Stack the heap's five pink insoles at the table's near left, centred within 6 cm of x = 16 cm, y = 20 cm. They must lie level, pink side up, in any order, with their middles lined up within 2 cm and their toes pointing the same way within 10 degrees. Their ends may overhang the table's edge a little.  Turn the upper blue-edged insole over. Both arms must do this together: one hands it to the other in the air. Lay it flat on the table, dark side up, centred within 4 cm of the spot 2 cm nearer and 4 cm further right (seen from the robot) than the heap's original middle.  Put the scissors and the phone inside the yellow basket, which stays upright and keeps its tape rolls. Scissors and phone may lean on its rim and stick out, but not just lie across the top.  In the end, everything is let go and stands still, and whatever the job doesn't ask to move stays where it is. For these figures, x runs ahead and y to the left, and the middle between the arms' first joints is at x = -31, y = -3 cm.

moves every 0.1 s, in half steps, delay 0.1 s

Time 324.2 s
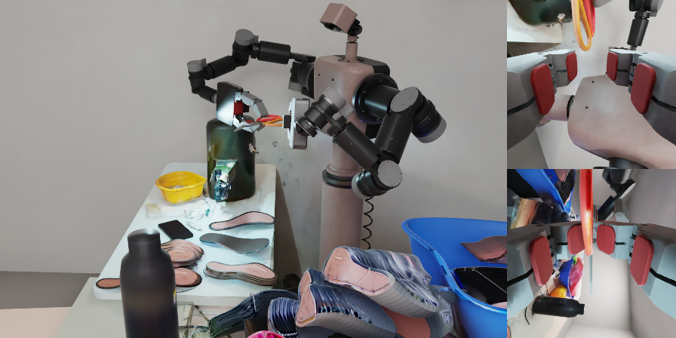C520 R505613693558516420508401487011e488571808 L533609672499521598509403521048e584618565

R411502544527524520500 L500500500500500500505
R410504544528524523500
R410502544528524523500
R411502544529524521500 L500500500500500500505
R412502542529524521500 L500500500500500500505
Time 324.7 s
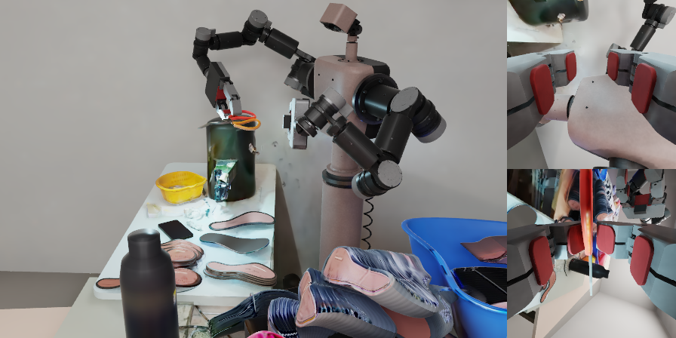C520 R483615704535543417519410461011e497553816 L533609672499521598509403521051e584618565

R412502542528522523500
R412502542528522523500
R411504546529524521500 L500500500500500500508
R414508549529524521500
R419516558529522519500
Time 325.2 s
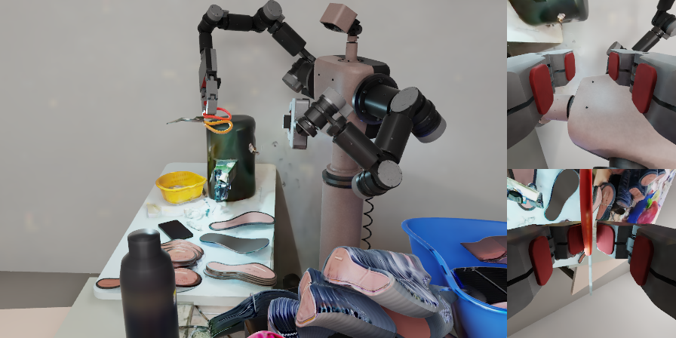C520 R456617717503571430523431431011e508540812 L533609672499521598509403521048e584618565

R427524565529520515500
R436532577528518510500 L500500500500500500506
R444538584527518508500
R451544588523516506500
R457550595522514504500
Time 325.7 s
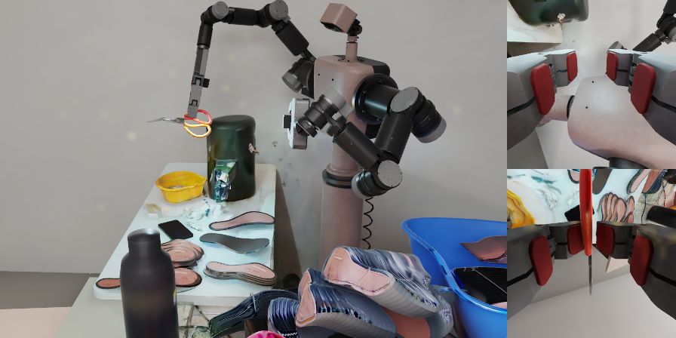C520 R439626738484586451515453413011e512536807 L533609672499521598509403521049e584618565

R462552597523516502500 L500500500500500500505
R462554597523516500500
R467548586519512501500
R469546580517512500500 L500500500500500500505
R479532556513508500500 L500500500500500500505
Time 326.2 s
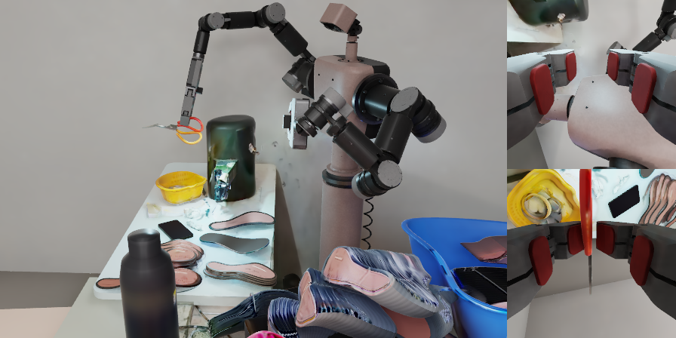C520 R430638761479593470504470405011e511537806 L533609672499521598509403521051e584618565

R489522536508504501500
R496510518
R499502504 L500500500500500500506
hold
hold
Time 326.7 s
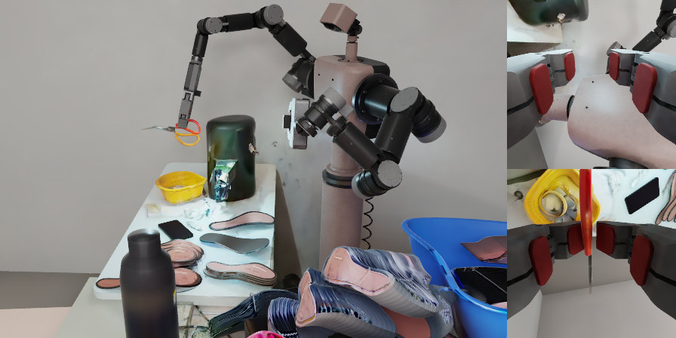C520 R427642768477594475501475403011e509538806 L533609672499521598509403521049e584618565

hold
L500500500500500500507
hold
hold
hold
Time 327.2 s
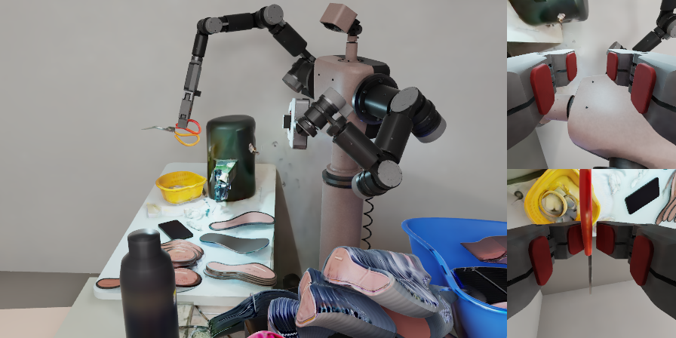C520 R427642768477594475501475403011e509538806 L533609672499521598509403521046e584618565

L500500500500500500506
hold
hold
hold
L500500500500500500506
